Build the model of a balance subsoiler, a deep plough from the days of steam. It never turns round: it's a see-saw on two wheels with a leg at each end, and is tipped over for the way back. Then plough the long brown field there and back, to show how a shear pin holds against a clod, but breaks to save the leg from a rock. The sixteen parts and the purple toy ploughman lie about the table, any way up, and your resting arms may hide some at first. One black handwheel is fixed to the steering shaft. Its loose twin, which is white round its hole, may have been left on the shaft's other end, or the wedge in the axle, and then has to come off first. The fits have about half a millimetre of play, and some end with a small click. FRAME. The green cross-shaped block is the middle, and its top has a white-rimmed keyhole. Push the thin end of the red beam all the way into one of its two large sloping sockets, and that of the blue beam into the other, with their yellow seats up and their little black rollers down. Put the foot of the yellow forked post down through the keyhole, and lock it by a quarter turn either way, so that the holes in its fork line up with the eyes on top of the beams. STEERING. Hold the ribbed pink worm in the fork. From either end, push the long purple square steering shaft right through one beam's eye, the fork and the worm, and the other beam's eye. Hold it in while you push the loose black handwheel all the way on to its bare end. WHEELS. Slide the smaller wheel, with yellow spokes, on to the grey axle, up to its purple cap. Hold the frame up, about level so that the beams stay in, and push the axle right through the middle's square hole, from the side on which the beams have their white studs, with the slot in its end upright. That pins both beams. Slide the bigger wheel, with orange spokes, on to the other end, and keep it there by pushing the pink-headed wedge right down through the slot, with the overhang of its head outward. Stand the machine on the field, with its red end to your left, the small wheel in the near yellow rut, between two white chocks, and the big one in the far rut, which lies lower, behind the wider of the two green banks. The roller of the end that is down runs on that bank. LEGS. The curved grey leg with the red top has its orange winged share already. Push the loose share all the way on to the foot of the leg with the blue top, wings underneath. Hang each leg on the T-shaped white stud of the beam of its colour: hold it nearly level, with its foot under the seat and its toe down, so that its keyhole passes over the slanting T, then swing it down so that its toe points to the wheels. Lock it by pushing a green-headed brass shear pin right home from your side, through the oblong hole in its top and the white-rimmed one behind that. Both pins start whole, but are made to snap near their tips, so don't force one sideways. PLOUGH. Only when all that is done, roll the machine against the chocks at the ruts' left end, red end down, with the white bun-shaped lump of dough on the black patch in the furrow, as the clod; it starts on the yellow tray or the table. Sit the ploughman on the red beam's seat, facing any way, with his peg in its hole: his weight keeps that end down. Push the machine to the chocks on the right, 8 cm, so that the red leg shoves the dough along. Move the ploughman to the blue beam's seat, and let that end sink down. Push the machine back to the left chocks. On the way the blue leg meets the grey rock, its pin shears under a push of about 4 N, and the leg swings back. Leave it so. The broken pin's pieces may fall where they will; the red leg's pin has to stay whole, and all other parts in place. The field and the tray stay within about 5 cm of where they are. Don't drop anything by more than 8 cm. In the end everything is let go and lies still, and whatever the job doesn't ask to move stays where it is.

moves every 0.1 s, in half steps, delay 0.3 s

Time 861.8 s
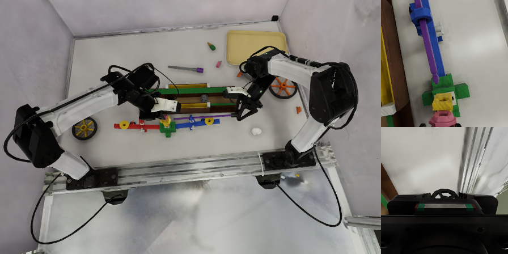C569 R544697335453571447508444417045 L473688332544590495483503402022

L496502499
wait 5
L493502495
L489502491
L489502493
L491504495
L494506499
L494506499
L494506499
L494506497
L494506497
L494506497
L494506497
L494506499
L494506497
L494506499
L496504499
hold
hold
L502496498
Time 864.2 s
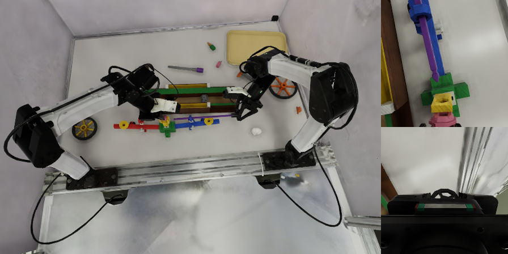C569 R544696335453571447509444417045 L472689332543590495483502402022

L502496498
L502496498
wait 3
L502504498
L502510498500498502500
L504510497
L504512497
L504514497
L504516497
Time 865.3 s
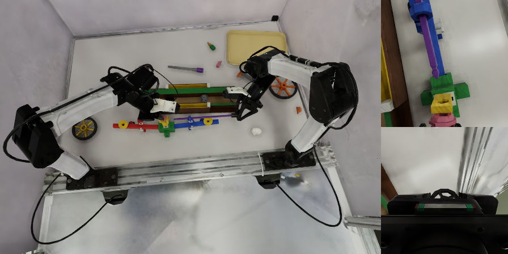C569 R544696335453571447509444417045 L471689332543590495483503401021

L506516497
L506512499
L504508501500500498500
L504508501
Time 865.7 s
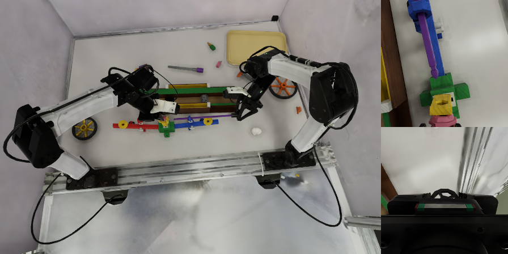C569 R544696335453571447509444417045 L471690332543590495483503401021

L504508501
L504506501
L504504503
L504504501
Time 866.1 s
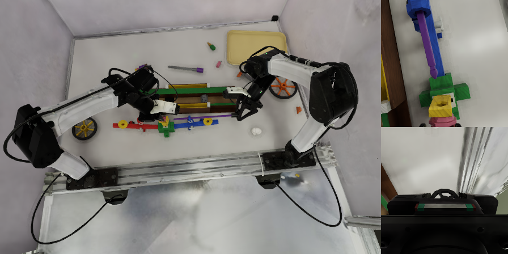C569 R544696335453571447509444417045 L471691332543590495483502401021

L504504501
L504502501
L504502503
L504500501
L504500501
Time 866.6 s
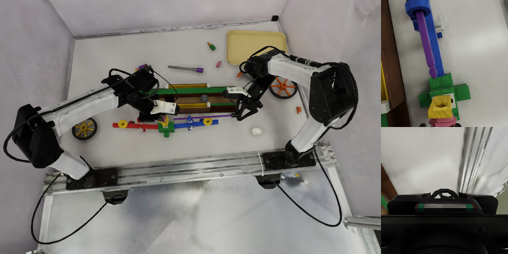C569 R544697335453571447509444417045 L471691332543590495483503401021

L504500501
L504500501
L504500501
L504500501
L504500501
L504500501
L504500501
L504500501
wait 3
L504496499502494500500
L504494499504490501500
L502494500504486501500
L502496498502484500500
L501494496502484498500
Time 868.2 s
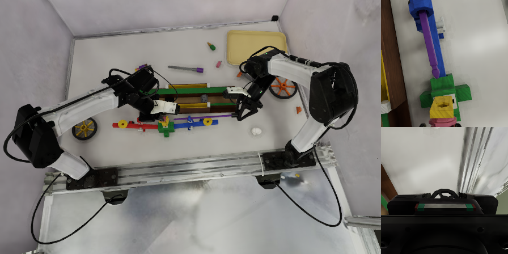C569 R545697335454571447508444417045 L471691332543590496485503401021

L499492496502484498500
L499496496502484498500
L498502498498486498500
L500502498500490498500
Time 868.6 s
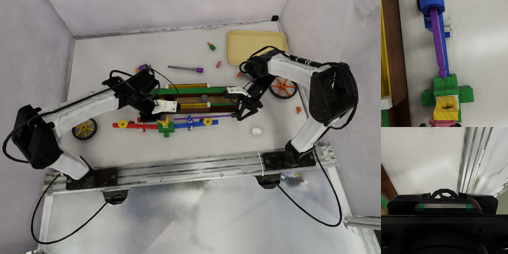C569 R545697335454571447508444417045 L471692333542591500492503400021

hold
hold
hold
hold
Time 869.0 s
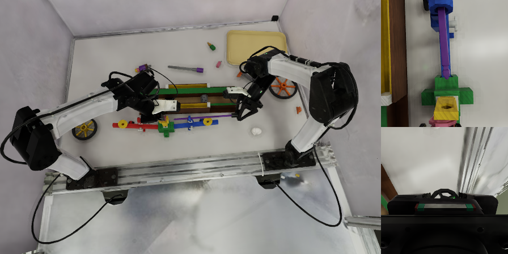C569 R545697335454571447508444417045 L471692333543590502499502400021

hold
hold
hold
hold
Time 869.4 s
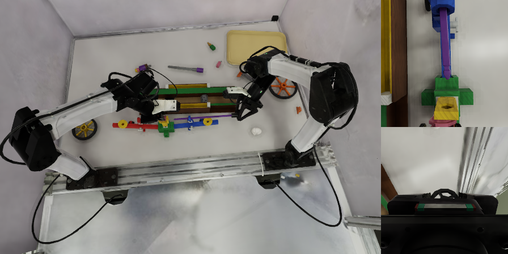C569 R545697335454571447508444417045 L471692333543590502500503400021

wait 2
R496500488500504500490 L500496498498504498500
R493500479 L500492500498506498500
R490502473500508500490 L502490500496508497500
R486500484504504499490 L502490500496508497500
R481500494 L502490498496508497500
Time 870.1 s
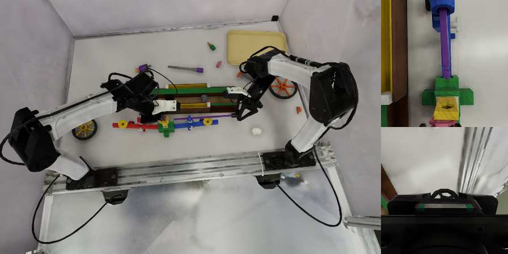C569 R545697335453571447508444418045 L471692333543590503500503400021

R476500505 L503490496496510497500
R479502507 L503490496496508497500
R485500506502500502490 L501494494496506499500
R491500505 L501500492496502501500
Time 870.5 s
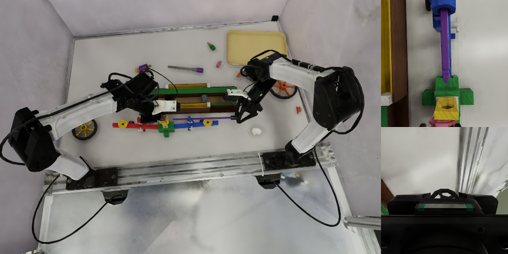C569 R544696332452571449504443418045 L471692333543590503498504400021

R491500505 L501500492
R491502505 L499500494
R491502505 L499500494
R491502505 L497500496
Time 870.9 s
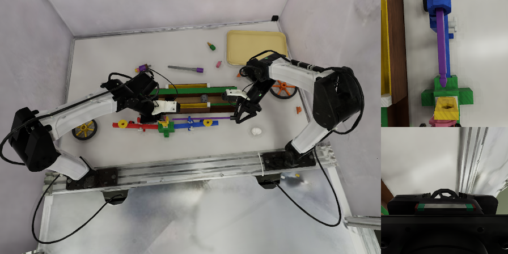C569 R543696332452571449504443418045 L471692332543590502496504400021

R491502505 L499500494
R493500505 L499500494
R493500505 L499500494
R494500503 L499500494
R494500503 L497500496
R496500503 L499500496
L499500496
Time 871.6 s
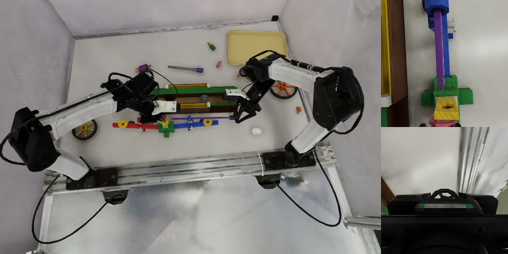C569 R543696333451571449504444417045 L471692332543590502496504400021

hold
hold
hold
hold
